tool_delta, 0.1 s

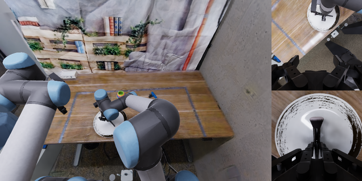R -215 883 495, 0 100 -1, 74 0 67, 15. L -388 546 372, 3 100 3, 78 0 -63, 85. Camera 940, -1 75 66, 100 1 0

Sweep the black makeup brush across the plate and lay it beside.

R559555501500500500485
